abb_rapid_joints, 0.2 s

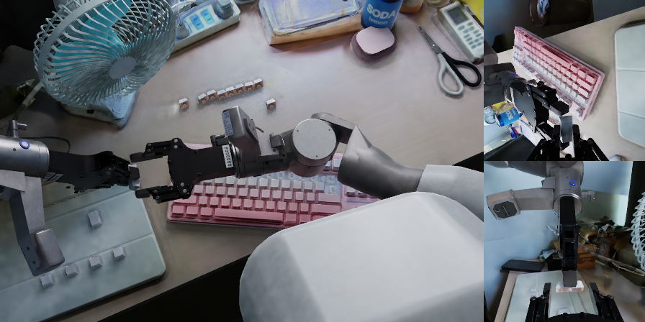R joints 22 29 -53 -86 34 -14 36, 384 106 152, 18 98 4, 98 -18 0, 50. L joints -92 55 110 -88 40 -62 2, 387 125 158, -13 -71 -69, 12 68 -72, 15. Camera 33 87 986, 35 -14 -93, -37 -93 0
T_ROB_R: MoveAbsJ [21.8,28.7,-52.8,-86.3,34.1,-14.0,35.6], vmax, fine, tool0;
T_ROB_R: g_MoveTo 49.8;
T_ROB_L: MoveAbsJ [-91.7,55.5,110.1,-87.6,40.4,-61.9,1.8], vmax, fine, tool0;
T_ROB_L: g_MoveTo 14.8;

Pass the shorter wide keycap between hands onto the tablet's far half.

T_ROB_R: MoveAbsJ [21.2,30.3,-52.5,-86.9,34.8,-14.8,36.4], vmax, fine, tool0;
T_ROB_R: g_MoveTo 50.4;
T_ROB_L: MoveAbsJ [-92.7,56.3,110.3,-87.4,39.9,-63.0,0.7], vmax, fine, tool0;
T_ROB_L: g_MoveTo 0.0;
